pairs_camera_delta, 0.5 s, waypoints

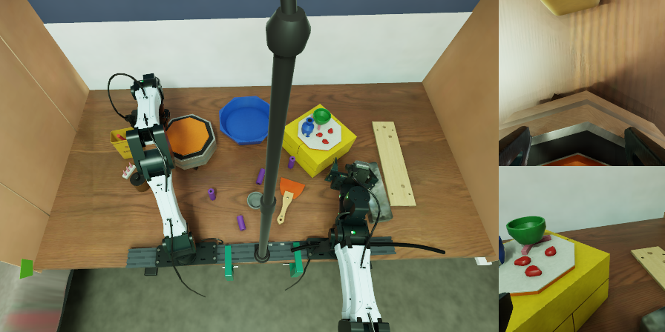R 331 -4 922, 18 -80 57, 98 21 -2, 99. L -339 -125 1067, -16 47 87, 5 -87 48, 62. Camera 992, 0 -47 -88

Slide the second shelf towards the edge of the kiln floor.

R: position x=+0 y=+0 z=+0 | L: position x=+22 y=+5 z=+0 rotation rx=+0.3 ry=+4.7 rz=-2.9 grip=-1
